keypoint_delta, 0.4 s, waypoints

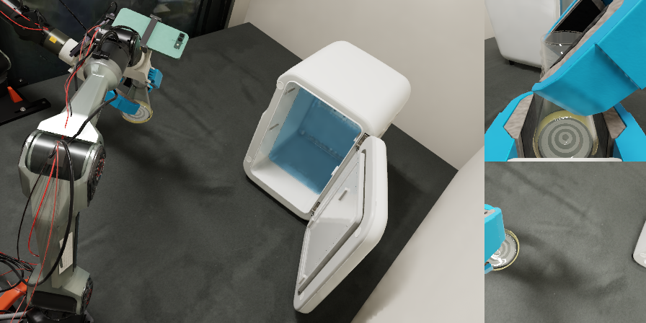R -85 629 845, 9 74 66, 99 0 -13, 67. L -79 695 841, 93 31 -21, -22 0 -98, 70. Camera 873, 20 70 69, 96 -27 0

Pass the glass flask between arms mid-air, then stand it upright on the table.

R500490486494500501508500499 L501500502503498514496499489
